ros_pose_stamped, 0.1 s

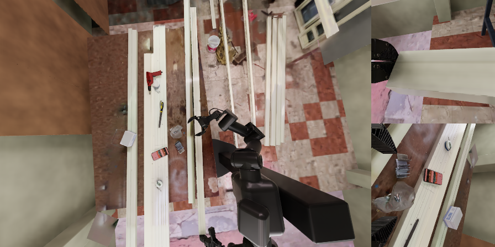R 274 -434 264, 75 33 -57, 41 -91 1, 105. L 289 562 29, 54 17 -82, -84 7 -54, 0. Camera 318 -407 1231, -1 -8 -100, -99 12 0
right_pose: {position: {x: 0.2735, y: -0.4343, z: 0.2640}, orientation: {x: -0.866, y: -0.190, z: -0.452, w: 0.092}}
right_gripper: {position: 0.1052}
left_pose: {position: {x: 0.2889, y: 0.5617, z: 0.0286}, orientation: {x: -0.667, y: 0.684, z: -0.134, w: 0.264}}
left_gripper: {position: 0.0000}

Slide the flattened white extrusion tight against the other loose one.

left_pose: {position: {x: 0.2840, y: 0.5202, z: 0.0266}, orientation: {x: -0.665, y: 0.688, z: -0.144, w: 0.253}}
